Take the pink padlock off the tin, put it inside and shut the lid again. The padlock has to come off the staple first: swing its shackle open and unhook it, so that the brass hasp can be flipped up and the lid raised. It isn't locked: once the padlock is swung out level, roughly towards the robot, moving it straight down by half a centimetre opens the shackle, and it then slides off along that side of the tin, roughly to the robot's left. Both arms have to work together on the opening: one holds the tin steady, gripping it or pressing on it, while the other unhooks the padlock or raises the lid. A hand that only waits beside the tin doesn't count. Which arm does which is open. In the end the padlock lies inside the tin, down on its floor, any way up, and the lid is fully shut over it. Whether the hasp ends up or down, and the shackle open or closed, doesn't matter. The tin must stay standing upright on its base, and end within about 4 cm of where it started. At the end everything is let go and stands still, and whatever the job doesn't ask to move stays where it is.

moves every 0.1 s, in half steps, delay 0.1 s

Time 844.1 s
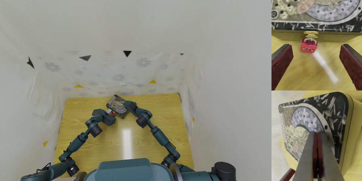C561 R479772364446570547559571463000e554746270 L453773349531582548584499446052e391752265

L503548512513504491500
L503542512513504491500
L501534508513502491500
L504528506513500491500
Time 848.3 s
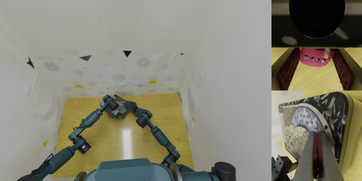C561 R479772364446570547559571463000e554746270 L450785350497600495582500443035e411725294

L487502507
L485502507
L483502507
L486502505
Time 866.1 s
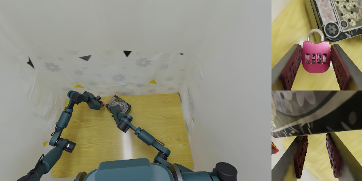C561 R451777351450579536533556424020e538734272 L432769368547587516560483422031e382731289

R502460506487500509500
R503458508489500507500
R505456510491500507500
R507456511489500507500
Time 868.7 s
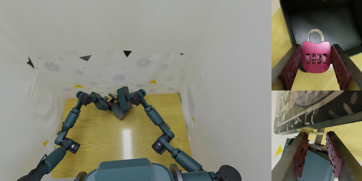C561 R460749364435575514523537410019e543721295 L447770368547587516559483421031e390731290

L526544500496502504490
L518550503
L514544505498500504490
L512538503
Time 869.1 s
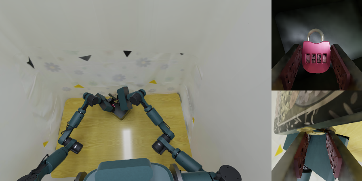C561 R460749364435575514523537410019e543721295 L452780368545588513559482421031e395731291

L510528503
L506518500
L504510500
L504506500
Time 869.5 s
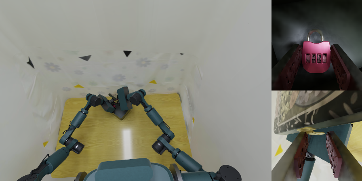C561 R460749364435575514523537410019e543721295 L453785369544589513559482421031e397731291

hold
hold
L500500500500500500514
L500500500500500502514
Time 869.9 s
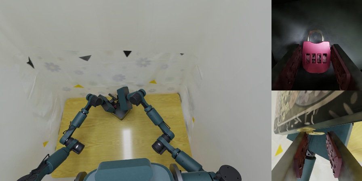C561 R460749364435575514523537410019e543721295 L454786369544589513559482421034e397731291

L500500500500500500506
hold
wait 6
L498490500
L496482500
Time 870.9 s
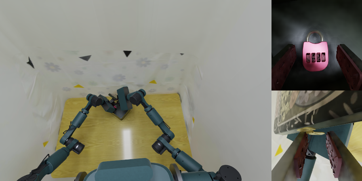C561 R460749364435575514523537410019e543721295 L454786369544589513559483421044e397731291

L490464497502500498500
L482448495502500496500
L470444496504498496500
L460440499
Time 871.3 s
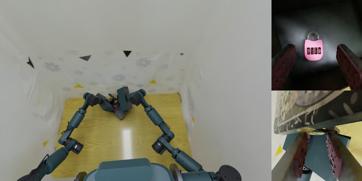C561 R460749364435575514523537410019e543721295 L451777368546588515558483421044e394731291

L441450505504500502500
L427462510507500507500
L425472512507500509500
L429480512505500508500
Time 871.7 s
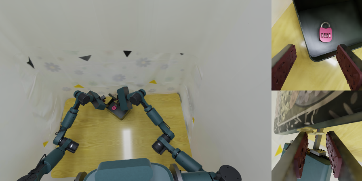C561 R460749364435575514523537410019e543721295 L438767369543588518559488420044e387730291

L449488510504500506500
L467492505
L486496503
hold
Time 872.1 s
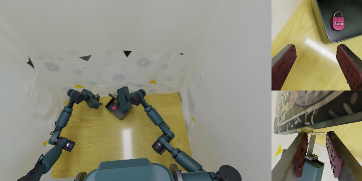C561 R460749364435575514523537410019e543721294 L429765371540589520559491420044e382729291

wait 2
R498504498
R495510494
R491514487504500498500
R487518481508500495500
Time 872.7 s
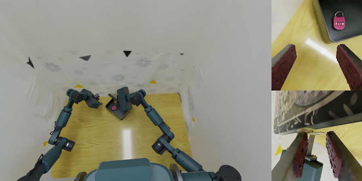C561 R459750363434574514523538410019e542722293 L428764371540589521560492420044e382729291

R486524477508500495500
R484528477508500495500
R484532477509500493500
R486532477509500493500
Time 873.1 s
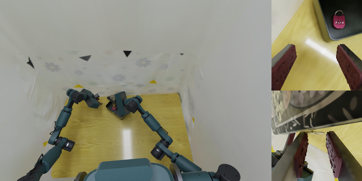C561 R456756358438576519525542413019e540726287 L428764371540589521560492420044e382729291

R487532481508500495500
R487536481508500495500
R489538483509500493500
R491538485509500493500
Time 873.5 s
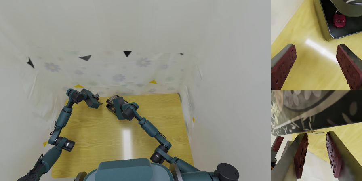C561 R454763354442578524527547416019e539729281 L428764371540589521560492420044e382729291

R493538487510500495500
R493540489510500495500
R495538492511500493500
R496532496511500491500
